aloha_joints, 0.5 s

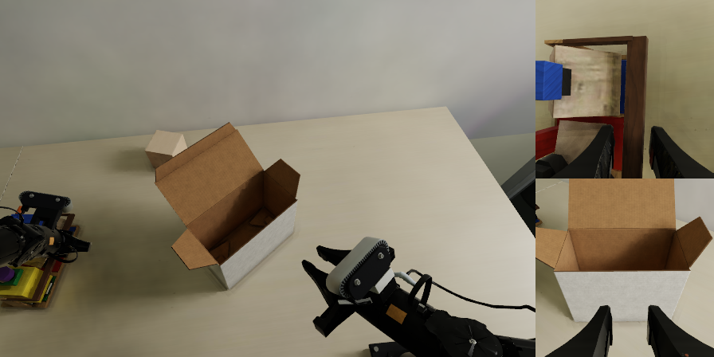R joints 74 41 -19 -64 34 80, 166 -127 248, 70 55 -46, 61 -79 -1, 29. L joints 11 98 -38 51 15 -27, 322 408 77, 39 28 -88, -9 -94 -34, 27. Camera 4 -34 723, 57 -5 -82, -9 -100 0
[0.200, 1.715, -0.664, 0.889, 0.254, -0.475, 0.27, 1.287, 0.716, -0.327, -1.113, 0.600, 1.389, 0.29]

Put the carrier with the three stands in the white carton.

[0.200, 1.726, -0.663, 0.903, 0.260, -0.482, 0.15, 1.287, 0.716, -0.327, -1.113, 0.600, 1.389, 0.30]
